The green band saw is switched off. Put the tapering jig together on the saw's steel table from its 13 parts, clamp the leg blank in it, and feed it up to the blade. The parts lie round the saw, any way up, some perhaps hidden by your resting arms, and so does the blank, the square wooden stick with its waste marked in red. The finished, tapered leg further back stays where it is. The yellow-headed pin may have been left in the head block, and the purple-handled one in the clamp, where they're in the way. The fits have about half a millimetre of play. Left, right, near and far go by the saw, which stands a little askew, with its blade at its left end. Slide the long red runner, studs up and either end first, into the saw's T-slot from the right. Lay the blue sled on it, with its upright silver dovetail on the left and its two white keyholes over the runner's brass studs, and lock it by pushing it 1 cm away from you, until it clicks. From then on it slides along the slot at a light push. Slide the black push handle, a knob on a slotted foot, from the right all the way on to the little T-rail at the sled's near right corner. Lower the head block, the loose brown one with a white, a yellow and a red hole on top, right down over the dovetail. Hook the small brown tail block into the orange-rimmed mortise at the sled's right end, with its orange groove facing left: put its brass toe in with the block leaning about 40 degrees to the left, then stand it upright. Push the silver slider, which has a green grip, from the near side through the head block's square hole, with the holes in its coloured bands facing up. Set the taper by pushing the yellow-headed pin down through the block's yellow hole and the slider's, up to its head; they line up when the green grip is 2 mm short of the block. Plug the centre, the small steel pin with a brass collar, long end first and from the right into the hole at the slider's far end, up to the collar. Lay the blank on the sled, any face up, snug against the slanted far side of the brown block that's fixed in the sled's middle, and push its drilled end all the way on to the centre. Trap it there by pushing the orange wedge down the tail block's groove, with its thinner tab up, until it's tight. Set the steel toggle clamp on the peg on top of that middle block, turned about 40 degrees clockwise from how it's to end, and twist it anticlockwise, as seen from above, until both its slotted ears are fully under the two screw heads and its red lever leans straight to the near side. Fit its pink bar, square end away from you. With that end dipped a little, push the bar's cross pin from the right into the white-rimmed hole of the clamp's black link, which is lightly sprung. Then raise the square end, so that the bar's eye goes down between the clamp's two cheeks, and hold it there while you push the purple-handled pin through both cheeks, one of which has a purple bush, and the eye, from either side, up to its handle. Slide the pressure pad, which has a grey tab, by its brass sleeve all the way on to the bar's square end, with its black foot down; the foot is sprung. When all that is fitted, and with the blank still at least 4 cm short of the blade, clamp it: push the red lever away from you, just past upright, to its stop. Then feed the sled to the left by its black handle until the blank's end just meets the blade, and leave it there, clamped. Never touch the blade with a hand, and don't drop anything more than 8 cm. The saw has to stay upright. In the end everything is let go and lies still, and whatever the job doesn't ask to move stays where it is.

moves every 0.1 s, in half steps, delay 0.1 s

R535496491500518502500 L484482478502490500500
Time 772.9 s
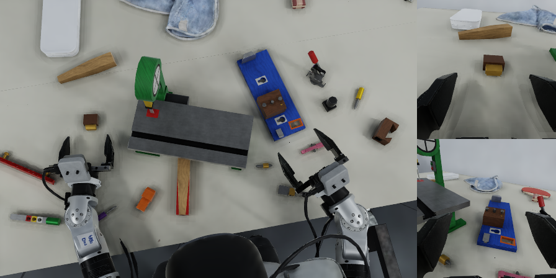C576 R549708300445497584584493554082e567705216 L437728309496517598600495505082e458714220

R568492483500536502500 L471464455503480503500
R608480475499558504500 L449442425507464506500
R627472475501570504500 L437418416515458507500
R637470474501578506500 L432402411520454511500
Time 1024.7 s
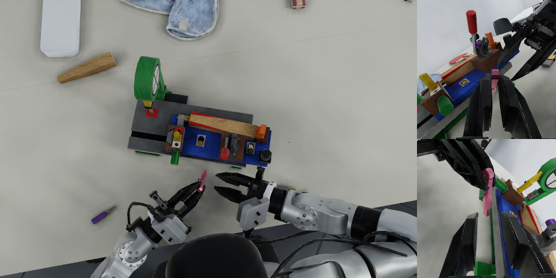C576 R508709281409523535512435575023e586680252 L500707280573497568563543435006e443703210

R480510508
R477512509
R488510506
R490508506
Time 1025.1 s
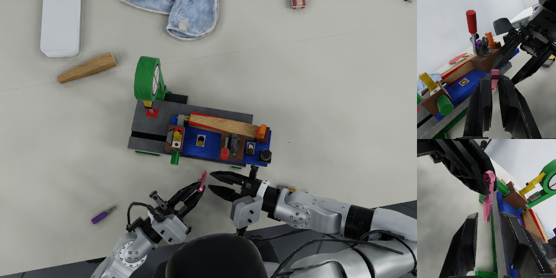C576 R504710282409522535513435575023e585683252 L500707279573497568563543435006e443703210

R488506506
R487506505
R488506506
R488506508
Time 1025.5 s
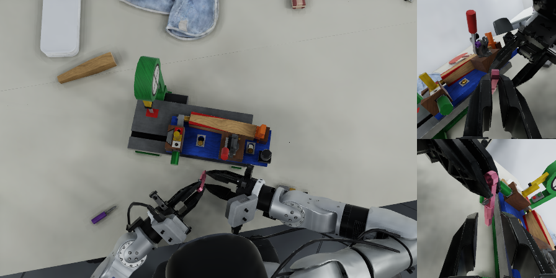C576 R502711283409523535513435575023e583685253 L500707279573497568563543435006e443703210

R488504506
R493504505500500498476
R498502502500500498476
R498500502500500500490
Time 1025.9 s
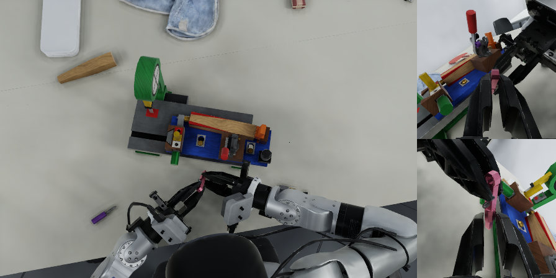C576 R501712284409523535513436575010e582687254 L500707279573497568563543435006e443702210

R498500502500500500490
R498500502500498500490
hold
hold
hold
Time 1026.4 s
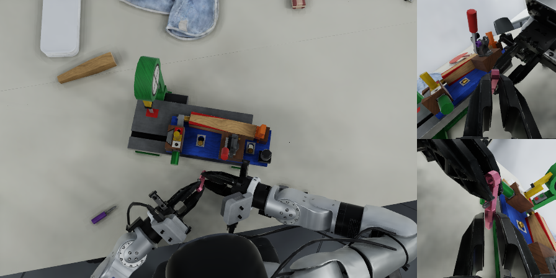C576 R501712284409523534512435575010e582687254 L500707280573497569563543435006e443702210

hold
L502500500500500500514
L502500500500500500514
L502500500500500500510
hold
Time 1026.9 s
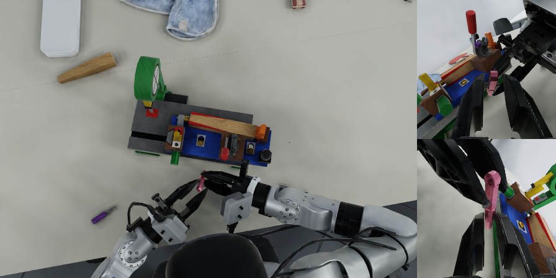C576 R501712284409523534512435575010e582687254 L500707279573497568563543435019e443702209

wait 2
L489502493
L481502485
L477500483
L483498492
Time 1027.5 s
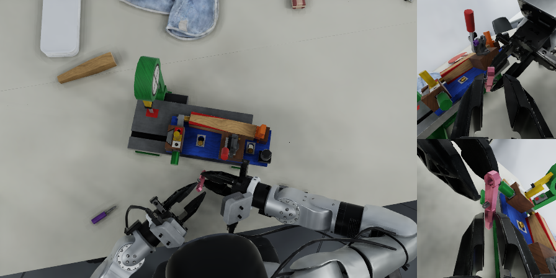C576 R501712284409523534512435575010e582687254 L499708277574498568562544435019e442701208

L485496495
L485500493
L484502490
L484500490
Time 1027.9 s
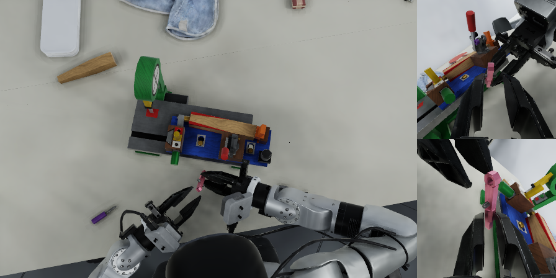C576 R501712284409523534512435575010e582687254 L497708275574497568562544435019e441699206

L481500492
L485500495
L490500498
L494500501
